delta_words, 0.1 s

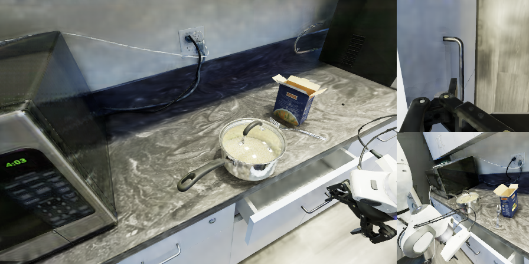R 354 567 244, -11 96 24, 41 27 -87, 88. Camera 466, -5 67 74, 100 8 0

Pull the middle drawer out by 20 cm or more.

R left 7 up 75 away 10 tipnear 1 tipright 1
